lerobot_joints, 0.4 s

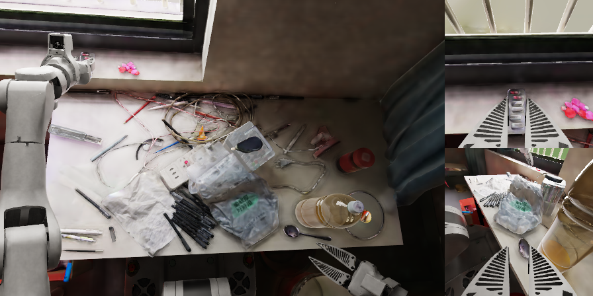R joints -141 -52 42 -103 28 33 40, 201 -353 104, 50 61 -61, 83 -54 14, 39. L joints -1 22 19 -49 -23 57 -7, 799 342 130, 63 -3 -77, -4 -100 0, 33. Camera 300 69 1020, 24 -15 -96, -4 -99 15
{"right_j1.pos": -141.1, "right_j2.pos": -52.3, "right_j3.pos": 41.5, "right_j4.pos": -103.1, "right_j5.pos": 28.0, "right_j6.pos": 32.9, "right_j7.pos": 40.1, "right_grip.pos": 32, "left_j1.pos": -1.1, "left_j2.pos": 22.5, "left_j3.pos": 18.8, "left_j4.pos": -49.3, "left_j5.pos": -23.3, "left_j6.pos": 57.3, "left_j7.pos": -7.0, "left_grip.pos": 28}

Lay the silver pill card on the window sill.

{"right_j1.pos": -141.1, "right_j2.pos": -52.3, "right_j3.pos": 41.5, "right_j4.pos": -103.1, "right_j5.pos": 28.0, "right_j6.pos": 32.9, "right_j7.pos": 40.1, "right_grip.pos": 33, "left_j1.pos": 3.0, "left_j2.pos": 25.4, "left_j3.pos": 12.0, "left_j4.pos": -69.7, "left_j5.pos": -27.0, "left_j6.pos": 74.2, "left_j7.pos": -1.5, "left_grip.pos": 50}
